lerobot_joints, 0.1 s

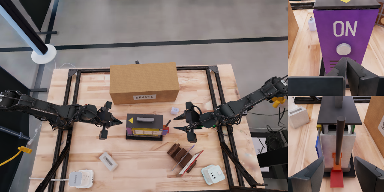R joints 23 54 32 -10 24 14, -55 -151 180, 7 87 -49, 100 -7 1, 37. L joints -7 60 20 14 -1 0, -32 130 141, -8 -90 -43, -100 8 0, 0. Camera -291 9 1034, 41 -1 -91, -3 -100 -1
{"right_j1.pos": 22.7, "right_j2.pos": 53.8, "right_j3.pos": 31.6, "right_j4.pos": -10.5, "right_j5.pos": 23.7, "right_j6.pos": 14.2, "right_grip.pos": 47, "left_j1.pos": -7.0, "left_j2.pos": 60.1, "left_j3.pos": 20.1, "left_j4.pos": 14.0, "left_j5.pos": -1.3, "left_j6.pos": -0.3, "left_grip.pos": 0}

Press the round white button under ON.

{"right_j1.pos": 22.7, "right_j2.pos": 53.8, "right_j3.pos": 31.6, "right_j4.pos": -10.5, "right_j5.pos": 23.7, "right_j6.pos": 14.2, "right_grip.pos": 48, "left_j1.pos": -7.0, "left_j2.pos": 62.1, "left_j3.pos": 20.5, "left_j4.pos": 15.6, "left_j5.pos": -1.6, "left_j6.pos": -0.5, "left_grip.pos": 0}
